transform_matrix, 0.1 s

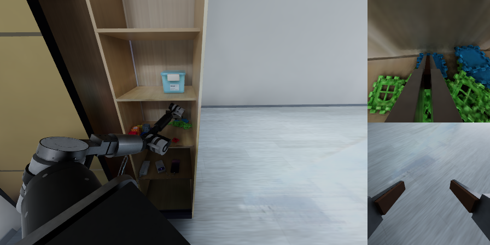R 703 -486 -210, 75 -1 -66, -2 -100 0, 74. L 895 792 33, 57 41 -71, 58 -81 0, 0. Base. Head 40 29. Camera 113 35 584, 67 57 -48, 64 -77 -1
right matrix: 0.664 -0.019 0.748 0.703 -0.012 -1.000 -0.014 -0.486 0.748 0.000 -0.664 -0.210; gripper: 0.074
left matrix: 0.579 0.583 0.570 0.895 0.416 -0.813 0.408 0.792 0.701 0.000 -0.713 0.033; gripper: 0.000
base: 0.000 0.000 0.000
head: 0.699 0.499

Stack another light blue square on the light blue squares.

right matrix: 0.664 -0.019 0.748 0.703 -0.013 -1.000 -0.014 -0.486 0.748 0.000 -0.664 -0.211
left matrix: 0.554 0.594 0.582 0.896 0.415 -0.804 0.426 0.793 0.721 0.006 -0.693 0.044; gripper: 0.031
base: 0.000 0.000 0.001
